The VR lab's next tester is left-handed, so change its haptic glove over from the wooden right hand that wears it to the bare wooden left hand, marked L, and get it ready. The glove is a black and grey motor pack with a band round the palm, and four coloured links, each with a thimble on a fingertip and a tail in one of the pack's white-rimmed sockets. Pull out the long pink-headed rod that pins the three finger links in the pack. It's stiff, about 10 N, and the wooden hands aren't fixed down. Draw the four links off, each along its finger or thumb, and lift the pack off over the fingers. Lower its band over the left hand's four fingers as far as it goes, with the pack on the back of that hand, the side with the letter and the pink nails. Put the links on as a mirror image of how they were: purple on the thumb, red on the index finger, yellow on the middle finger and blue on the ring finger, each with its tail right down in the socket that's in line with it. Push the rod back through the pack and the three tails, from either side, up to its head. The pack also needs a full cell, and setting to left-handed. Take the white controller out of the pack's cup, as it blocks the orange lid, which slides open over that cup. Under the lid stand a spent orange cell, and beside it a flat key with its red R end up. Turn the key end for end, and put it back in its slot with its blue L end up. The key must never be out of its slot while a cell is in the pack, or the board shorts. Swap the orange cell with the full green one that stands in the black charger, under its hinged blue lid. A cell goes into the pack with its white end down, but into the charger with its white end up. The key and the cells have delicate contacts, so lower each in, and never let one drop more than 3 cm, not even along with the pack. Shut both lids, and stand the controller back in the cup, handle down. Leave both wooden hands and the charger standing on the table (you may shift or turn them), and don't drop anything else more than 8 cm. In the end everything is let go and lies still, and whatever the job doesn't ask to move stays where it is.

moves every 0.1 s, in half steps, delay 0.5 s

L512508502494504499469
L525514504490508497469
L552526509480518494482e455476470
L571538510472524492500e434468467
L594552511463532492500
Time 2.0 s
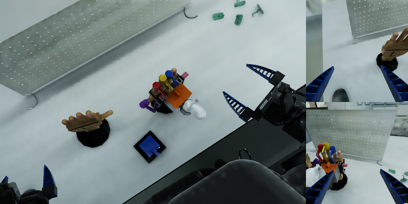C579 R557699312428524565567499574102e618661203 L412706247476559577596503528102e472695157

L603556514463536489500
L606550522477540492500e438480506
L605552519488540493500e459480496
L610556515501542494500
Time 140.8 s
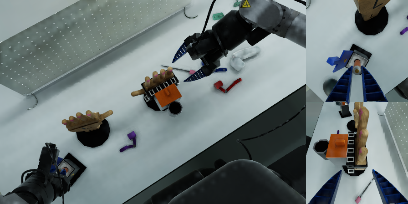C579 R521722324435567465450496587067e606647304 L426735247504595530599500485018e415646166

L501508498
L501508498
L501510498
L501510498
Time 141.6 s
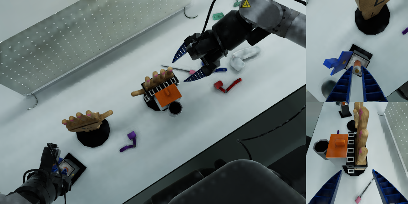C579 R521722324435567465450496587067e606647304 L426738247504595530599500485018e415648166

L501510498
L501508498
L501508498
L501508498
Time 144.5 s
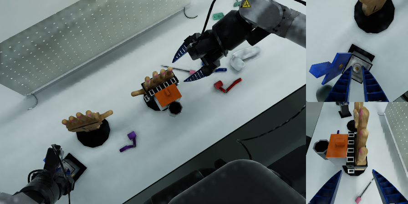C579 R521722324435567465450496587067e606647304 L427743247505595530599500484020e416650166

L466454491502558510500
L466456500504552505500
L458466528511532492500e498514508
L456476549514512478500e497550519
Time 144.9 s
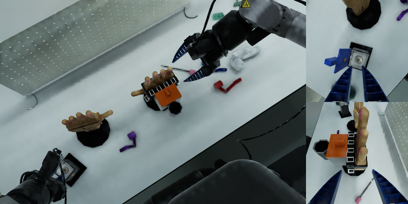C579 R521722324435567465450496587067e606647304 L424733244510596527588505452020e414641166

L463494566518494466500
L467504575519484460500
L483510559514486469500
L491510543508490480500
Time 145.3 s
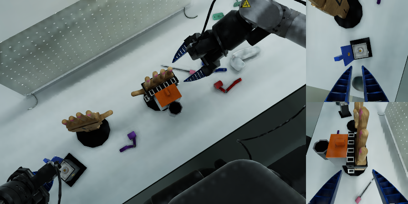C579 R521722324435567465450496587067e606647304 L418725245518595525563509423020e413638167

L498504521505496491500
L500500509
hold
hold
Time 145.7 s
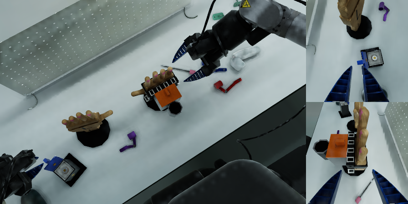C579 R521722324435567465450496587067e606647304 L412726257538585537569501428020e413649173

hold
hold
hold
L498504499500500500495
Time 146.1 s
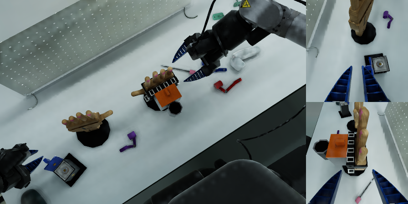C579 R521722324435567465450496587067e606647304 L411727259540583540570500429020e414653176

L498508499500500500495
L501520498500500500490
L501530498498500499491
L507528490498500499493
L514520487499500502495
L525506479499500502495
L533494472
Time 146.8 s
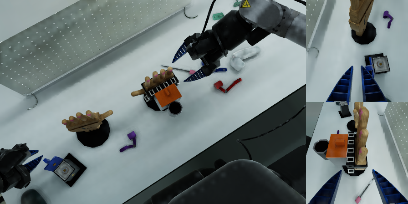C579 R521722324435567465450496587067e606647304 L411728260540582540570500429013e414654176

L537490468
L540492467
L541500465498502499505
L541506465
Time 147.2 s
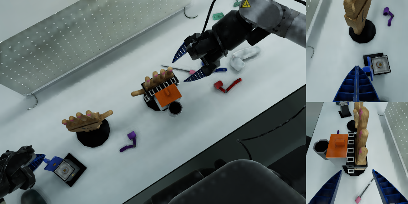C579 R521722324435567465450496587067e606647304 L414732257540583540570500429000e415654174

L538516466
L537522468
L531528471e513508475
L526530476e513516480
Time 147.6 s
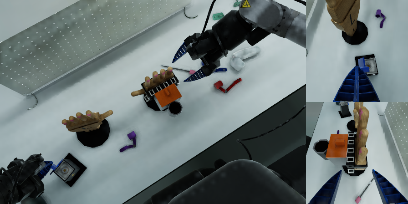C579 R521722324435567465450496587067e606647304 L422730251540583539570500429000e415650166

L520530483
L515528488
L512522490
L508518493
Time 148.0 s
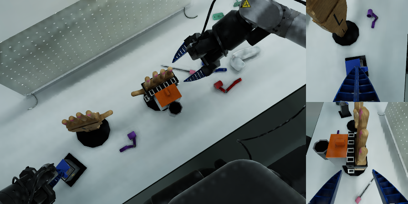C579 R521722324435567465450496587067e606647304 L429734245540583539570500428000e417648161

L505512496
L502508496
L499504497
hold
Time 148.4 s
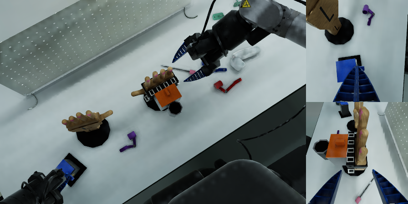C579 R521722324435567465450496587067e606647304 L432739243540583539570500429000e418650159

hold
hold
R495506497501500498500 L500494500
R489510494502502496500 L500486500
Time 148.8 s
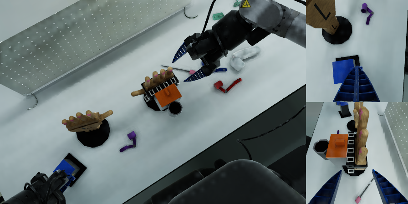C579 R521722324435567465450496587067e606647304 L433741242540583539570500428000e419651159

R481518488504502493500 L501462498503500499500
R478524486505500491500 L501442498
R475522487504500493500 L499418493503502499500
R477520488503500495500 L500402491
R485514490 L499392488498504499500
R490508493 L500388487493506501500e504400500
R496504498 L504394488492504503500e514440487
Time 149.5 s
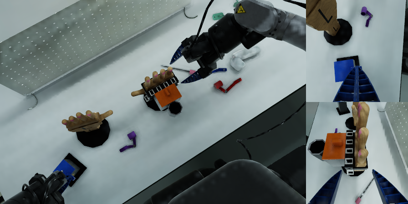C579 R518726323438571468452497587067e605648304 L433734242541582540570500429000e418644158

L504432493
L505426491496500500500
L507412490500494500500
L506406497507492504500
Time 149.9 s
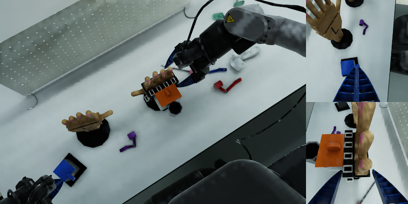C579 R514729321439573469451497587067e603649305 L432712240542582538569498427000e418629155

L505434496508494502500
L503454499508496502500
L504478497
L504492500
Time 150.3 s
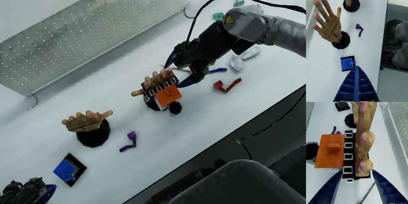C579 R514729321439573469451497587067e603649305 L434695238542584536570496429000e421626151

hold
hold
hold
R500500500500500500460
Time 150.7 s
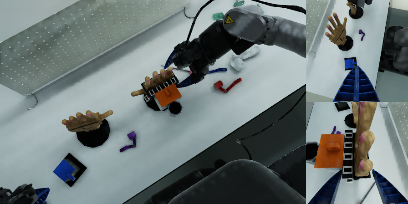C579 R514729321439573469451497587067e603649305 L434685237539582541573500431000e424630146

R500500500500500500460
R500500500500500500460
R500500500500500500460
R500500500500500500460
R500500500500500500460
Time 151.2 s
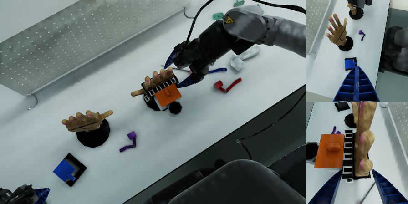C579 R514729321439573469451497587054e603649305 L434685237539582541573500431000e424630146

hold
hold
hold
hold
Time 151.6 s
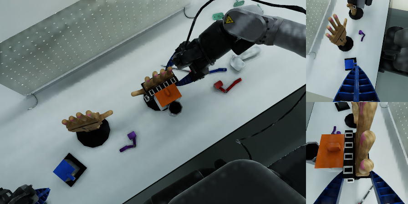C579 R514729321439573469451497587054e603649305 L434685237539582541573500431000e424630146

R500496500
R500492500
R500486500
R500478500
R498466499
R498456499
R497446501
R497438501
R497430501
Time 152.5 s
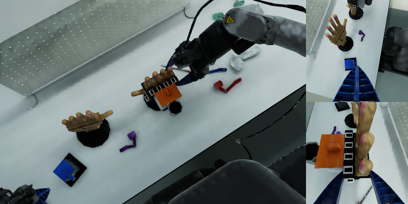C579 R514728321440574469452497587054e603647305 L434685237539582541573500431000e424630146

R497428501
R497428501
R497428501
R491432495
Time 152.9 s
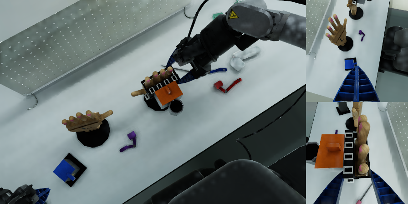C579 R514718321440573469452497587054e605643305 L434685237539582541573500431000e424630146

R485436490
R466448466500502500490
R452460450500506500490
R432474428500504500490e487504507
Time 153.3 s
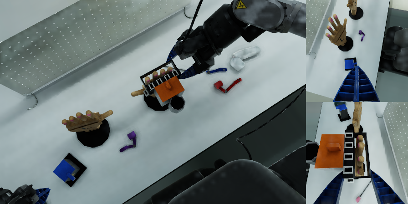C579 R514705321440573469452498587054e607636305 L434685237539582541573500431000e424630146

R421486418500506500490e475514514
R406484408
R408484409501500503490
R403484417502500501490
